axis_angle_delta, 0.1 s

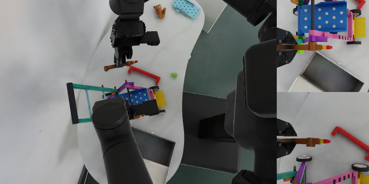R 480 -120 224, 24 9 -97, -43 90 -2, 12. L 404 110 234, 1 0 -100, -43 90 0, 12. Camera 329 160 963, 5 -23 -97, -98 -21 0

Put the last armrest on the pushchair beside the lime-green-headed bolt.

right position: 0.4 2.8 0.9; rotation: 0.98 -0.16 0.07 0.4; gripper: 0.0
left position: 0.0 0.0 0.0; gripper: 0.0
